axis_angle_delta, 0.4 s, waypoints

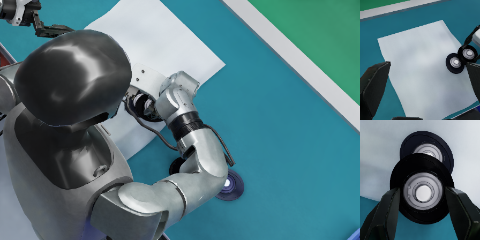R 210 85 55, -14 36 -92, 94 33 -1, 44. L 153 279 237, 75 -32 -58, -36 -93 5, 82. Camera -51 -319 1230, 22 27 -94, 78 -63 0

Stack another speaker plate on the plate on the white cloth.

right position: -0.4 2.2 -0.8; rotation: -0.74 -0.65 0.17 1.0; gripper: 2.9
left position: 0.0 0.0 0.0
